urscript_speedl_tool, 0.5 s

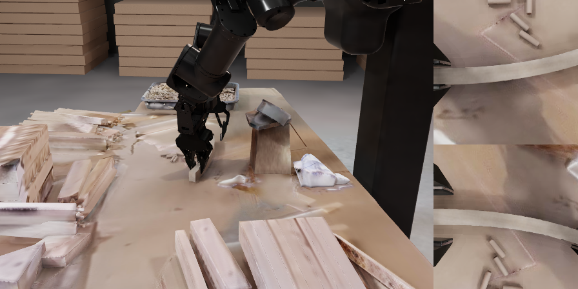R -14 541 1379, -1 96 -27, -100 0 2, 50. L -51 551 1182, 7 97 21, 94 0 -33, 19. Camera 580, 0 38 93, 100 0 0

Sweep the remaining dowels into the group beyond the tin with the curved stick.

speedl(in_tool([-0.004, 0.000, 0.016, 0.00, -0.01, 0.00]), a=5) # right
rq_move(255) # right
speedl(in_tool([0.000, 0.001, 0.000, -0.01, 0.00, -0.01]), a=5) # left
rq_move(147) # left
